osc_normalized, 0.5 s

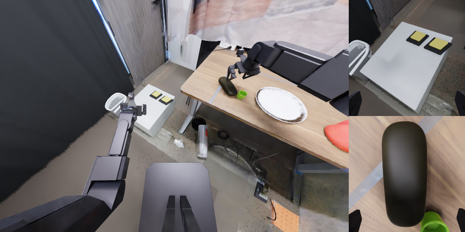R 683 -327 95, 20 4 -98, 21 -98 0, 99. L 601 279 -52, 83 11 -54, 2 -99 -16, 99. Base. Camera 218 23 471, 50 0 -87, 0 -100 0

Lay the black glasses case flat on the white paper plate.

[0.010, 0.029, 0.017, 0.003, -0.006, 0.015, -0.99, 0.000, 0.000, 0.000, 0.000, 0.000, 0.000, -0.99, 0.000, 0.000, 0.000]
